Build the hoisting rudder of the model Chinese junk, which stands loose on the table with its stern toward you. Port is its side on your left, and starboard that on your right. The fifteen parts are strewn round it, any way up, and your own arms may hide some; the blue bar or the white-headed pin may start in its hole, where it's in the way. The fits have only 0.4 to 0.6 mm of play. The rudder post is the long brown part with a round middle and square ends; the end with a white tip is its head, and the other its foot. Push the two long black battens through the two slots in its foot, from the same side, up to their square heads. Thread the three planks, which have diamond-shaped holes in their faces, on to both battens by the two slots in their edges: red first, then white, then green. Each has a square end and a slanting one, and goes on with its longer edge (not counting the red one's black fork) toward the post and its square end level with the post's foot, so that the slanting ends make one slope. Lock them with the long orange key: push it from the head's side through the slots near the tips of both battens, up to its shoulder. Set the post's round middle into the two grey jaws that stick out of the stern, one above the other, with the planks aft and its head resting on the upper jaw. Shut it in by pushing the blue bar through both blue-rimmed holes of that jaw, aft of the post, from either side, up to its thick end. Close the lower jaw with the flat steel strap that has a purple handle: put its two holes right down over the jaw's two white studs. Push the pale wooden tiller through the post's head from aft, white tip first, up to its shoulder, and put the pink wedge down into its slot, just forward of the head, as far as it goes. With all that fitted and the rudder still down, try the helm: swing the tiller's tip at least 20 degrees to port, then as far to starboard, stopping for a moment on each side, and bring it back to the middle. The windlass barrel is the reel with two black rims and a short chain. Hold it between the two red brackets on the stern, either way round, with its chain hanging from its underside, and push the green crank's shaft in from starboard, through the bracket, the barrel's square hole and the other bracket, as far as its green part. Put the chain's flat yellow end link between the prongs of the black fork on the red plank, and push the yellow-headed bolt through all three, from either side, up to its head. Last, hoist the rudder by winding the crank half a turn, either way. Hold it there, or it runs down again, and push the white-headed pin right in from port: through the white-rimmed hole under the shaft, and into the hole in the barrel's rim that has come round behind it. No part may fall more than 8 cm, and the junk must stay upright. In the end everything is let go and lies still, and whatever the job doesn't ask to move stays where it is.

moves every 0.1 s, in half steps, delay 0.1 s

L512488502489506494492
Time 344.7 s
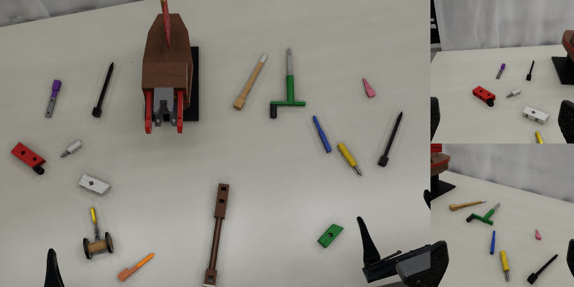C570 R565680285474523594592476532100 L423678268488522597599506511100

L524478503478512487492
L553474513459522476482
L574478522444528466485
L599492529434530467478
L615504533428530468484
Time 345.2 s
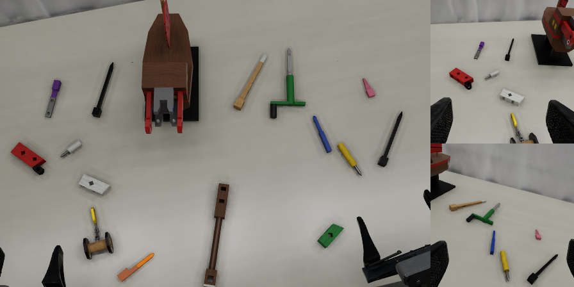C570 R565680285474523594592476532100 L434675272507551586600493496070

L625520529428524476479
L626530525429520487486
L625540515434516495482
L622546506439514504487
L622556492445510507493
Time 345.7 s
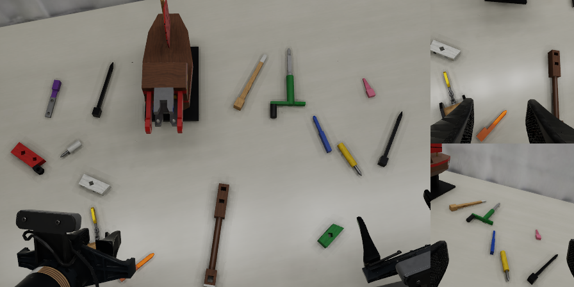C570 R565680285474523594592476532100 L460682277524584548597480487038

L619562484448508511500
L613570473454506514500
L607572466457506517500
L599578457463504521500
L591584450467504524500
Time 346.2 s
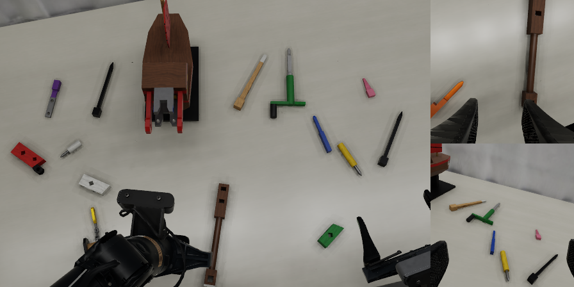C570 R565680285474523594592476532100 L483698272514598516598488486037

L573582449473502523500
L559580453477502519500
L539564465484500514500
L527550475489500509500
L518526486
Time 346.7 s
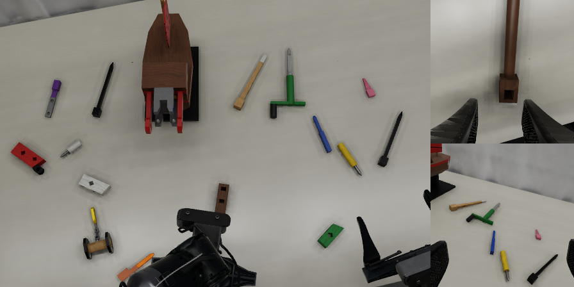C570 R565680285474523594592476532100 L493714263500600501599500484037

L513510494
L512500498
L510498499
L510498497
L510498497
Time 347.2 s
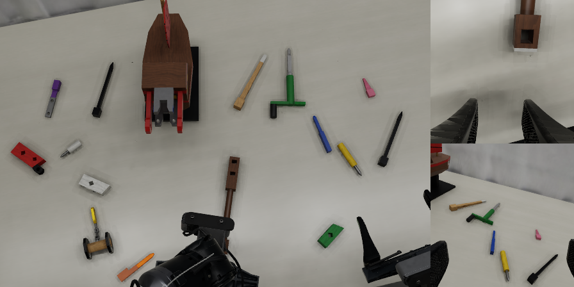C570 R565680285474523594592476532100 L493715263499600500599501484037

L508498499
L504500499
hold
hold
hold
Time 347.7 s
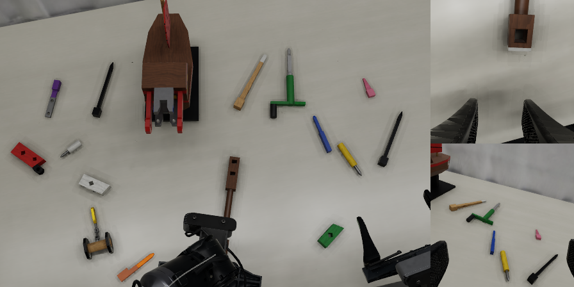C570 R565680285474523594592476532100 L494715263500600500599500485037

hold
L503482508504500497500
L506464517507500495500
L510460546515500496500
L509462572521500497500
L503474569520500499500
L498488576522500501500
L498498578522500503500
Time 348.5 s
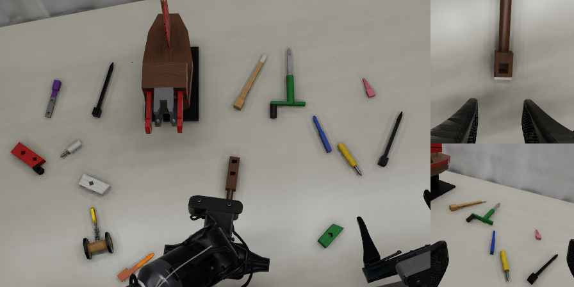C570 R565680285474523594592476532100 L498709273505599511599497485037

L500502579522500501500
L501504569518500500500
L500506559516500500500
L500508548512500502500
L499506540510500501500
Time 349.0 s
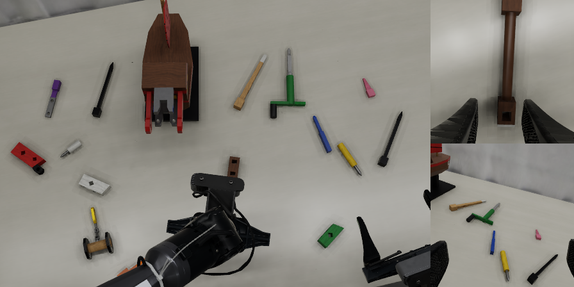C570 R565680285474523594592476532100 L499711285505598521599499485037

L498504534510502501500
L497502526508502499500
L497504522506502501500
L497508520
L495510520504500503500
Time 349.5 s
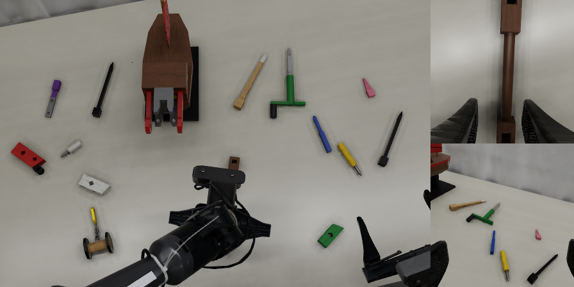C570 R565680285474523594592476532100 L500713288505597524599499485037

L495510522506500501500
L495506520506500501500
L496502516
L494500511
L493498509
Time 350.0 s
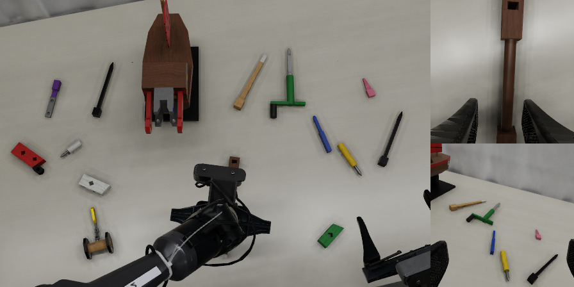C570 R565680285474523594592476532100 L500715290505597525599499485037

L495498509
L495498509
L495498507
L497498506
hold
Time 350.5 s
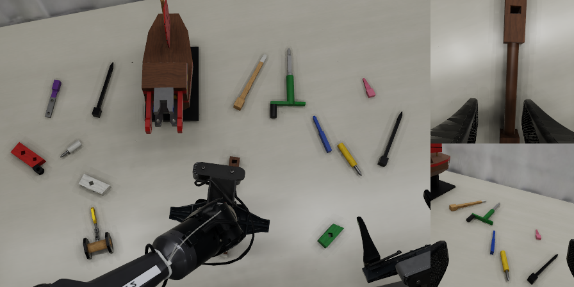C570 R565680285474523594592476532100 L499715291504596526599500485037

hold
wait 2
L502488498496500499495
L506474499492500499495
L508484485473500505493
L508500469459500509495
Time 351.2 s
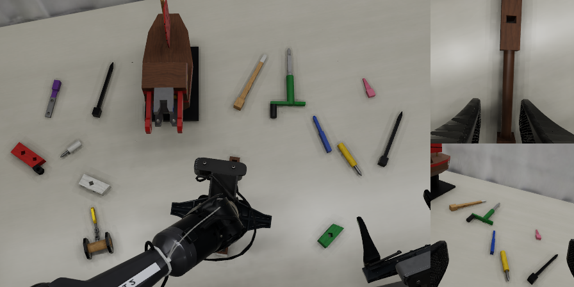C570 R565680285474523594592476532100 L501712292505597524599498485030

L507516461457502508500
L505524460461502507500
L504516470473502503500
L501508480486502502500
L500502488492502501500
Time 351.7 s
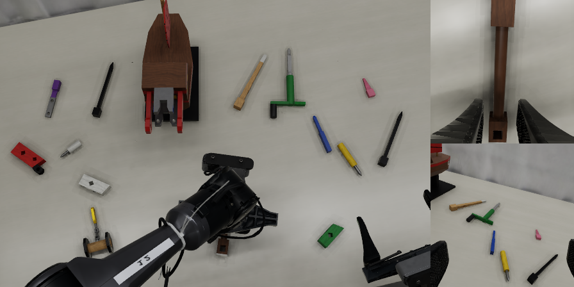C570 R565680285474523594592476532100 L502715288502600504599499485028

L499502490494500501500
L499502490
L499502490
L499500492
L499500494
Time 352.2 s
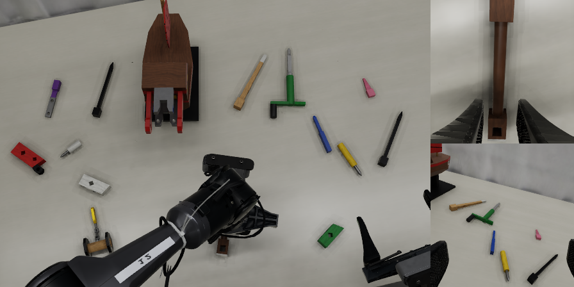C570 R565680285474523594592476532100 L502715287501600502599499485028

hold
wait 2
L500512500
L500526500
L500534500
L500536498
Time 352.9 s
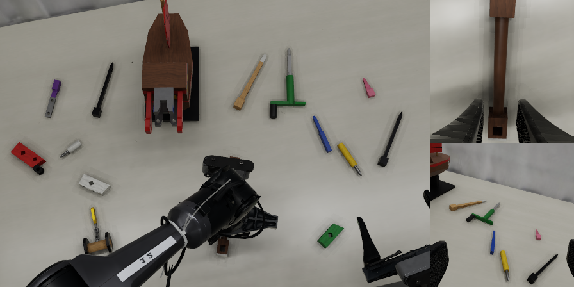C570 R565680285474523594592476532100 L502717287501600501599500485028

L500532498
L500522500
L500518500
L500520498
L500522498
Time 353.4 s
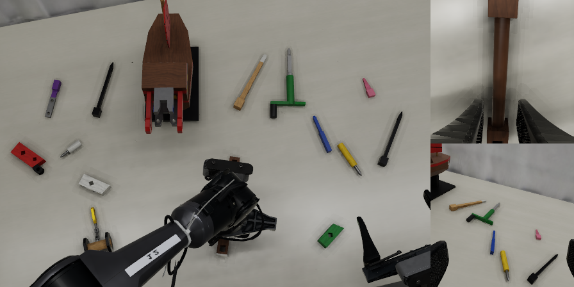C570 R565680285474523594592476532100 L502721287501600501599499485028

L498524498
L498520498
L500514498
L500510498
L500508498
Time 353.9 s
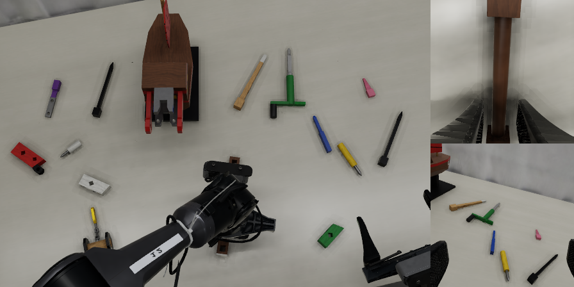C570 R565680285474523594592476532100 L502723287501600501599500485028

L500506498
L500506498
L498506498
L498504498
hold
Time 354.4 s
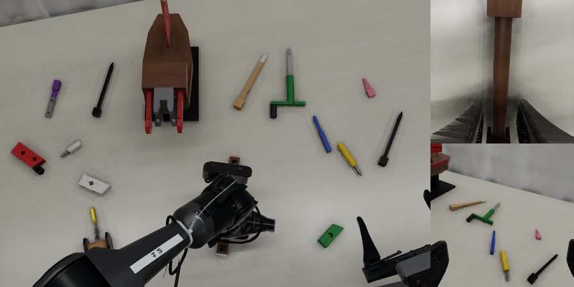C570 R565680285474523594592476532100 L502724286501600501599499485028

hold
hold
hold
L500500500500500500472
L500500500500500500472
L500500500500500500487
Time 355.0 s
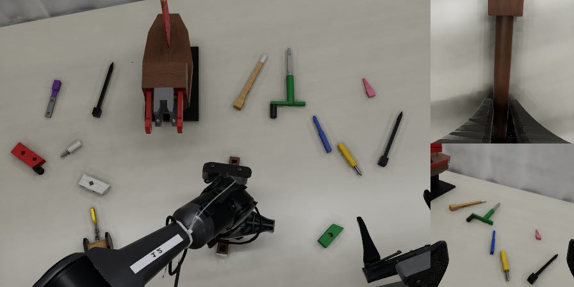C570 R565680285474523594592476532100 L502724286501600501599499485012

L500500500500500500489
L500500500500500500489
L500500500500500500489
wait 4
L500488500
L500478500
L502458502500522500490
L505438505502544500490
L511438510504566501490
L513448512504576501490
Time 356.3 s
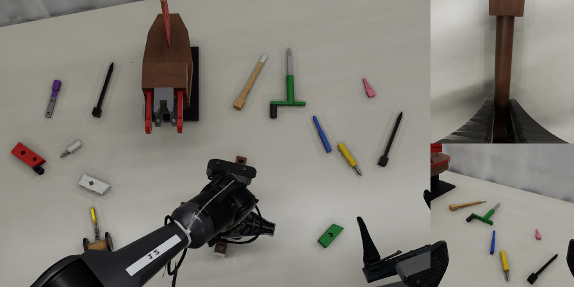C570 R565680285474523594592476532100 L502719287501600501594500467012

L511464511504582501490
L511472511504584501490
L511476511504586501490
L513480512502586502490
L511484511502586502490
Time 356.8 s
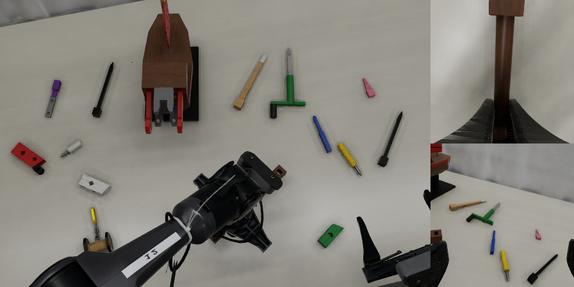C570 R565680285474523594592476532100 L505715289501600501560500420012

L511488511502584502490
L509490509502584502490
L511492510502584502490
L511492510502586502490
L511492510502586502490
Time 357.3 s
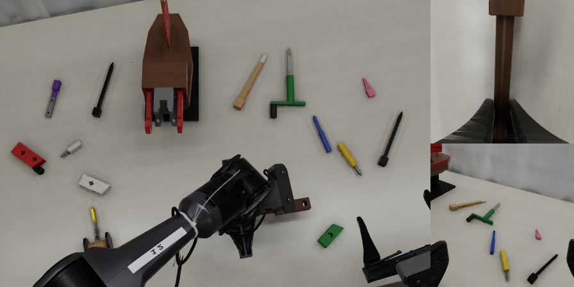C570 R565680285474523594592476532100 L507715290501600500504500400012

L509494509502584502490
L509494509502584502490
L509498509502584502490
L509498509501586504490
L507502509501586504490
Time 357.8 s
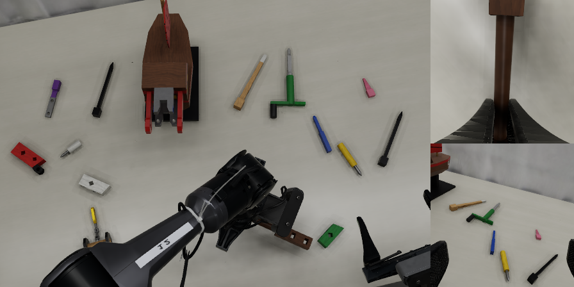C570 R565680285474523594592476532100 L509716292501600499447500415012

L507504511501586504490
L505510509502578502490
L505514509502572502490
L505520509502556502490
L507524511502542500490
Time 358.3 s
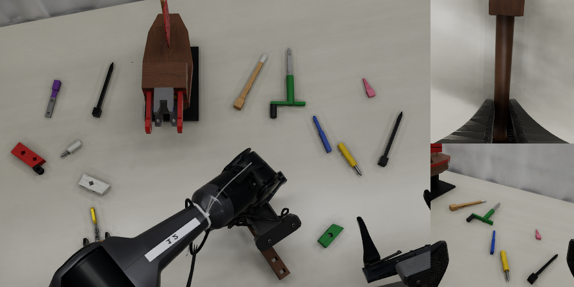C570 R565680285474523594592476532100 L510720292498600497412497453012

L507514511504524501490
L505502511504512499490
L503494508
L501494506
L501492506
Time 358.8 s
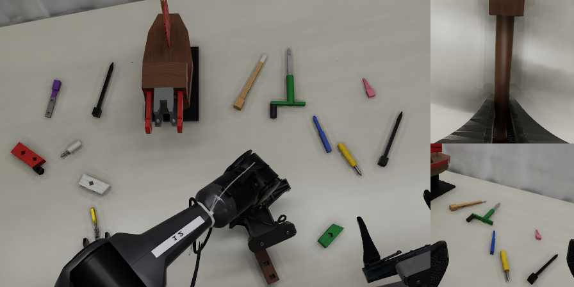C570 R565680285474523594592476532100 L511722292499600498407499462012

L501494506
L501494504
L501494504
L501494504
L502496502
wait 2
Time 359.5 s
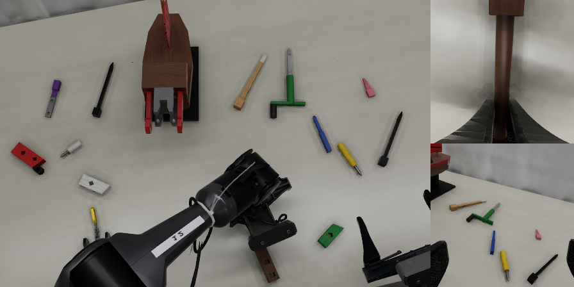C570 R565680285474523594592476532100 L511722293500600499407499463012

hold
L498504500
L500510500
L500514500
L498518498
L498518498
L498516498
L496514497
L497514496
L497514496
L497514496
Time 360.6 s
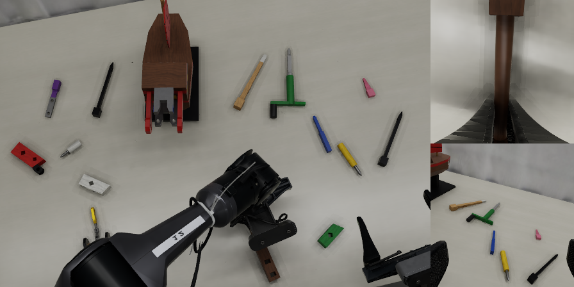C570 R565680285474523594592476532100 L511723294500600500407500463012

L496512497
L498506498
hold
hold
hold
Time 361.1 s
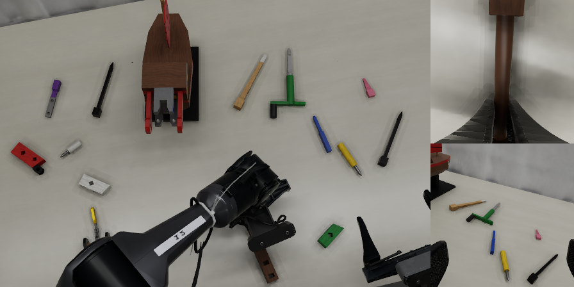C570 R565680285474523594592476532100 L511724293500600499407499463012

hold
hold
L500500500500498502514
L500500500500498502507
hold
hold
